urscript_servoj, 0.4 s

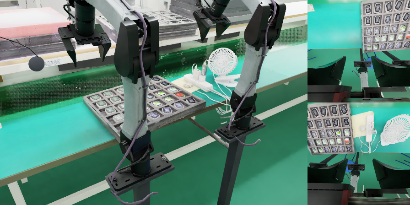R joints -11 86 111 -88 -6 -10, 274 -271 307, 46 2 -89, 2 -100 -1, 87. L joints 11 85 110 -88 5 10, 270 272 305, 45 -1 -89, -1 -100 0, 87. Camera -495 484 584, 74 -45 -50, -52 -85 0
servoj([-0.1845, 1.4944, 1.9299, -1.5329, -0.1067, -0.1782]) # right
rq_move(0) # right
servoj([0.1842, 1.4846, 1.9142, -1.5379, 0.0835, 0.1690]) # left
rq_move(0) # left

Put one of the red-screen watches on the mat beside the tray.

servoj([0.0415, 1.5711, 1.9015, -1.4736, -0.0012, 0.0324]) # left
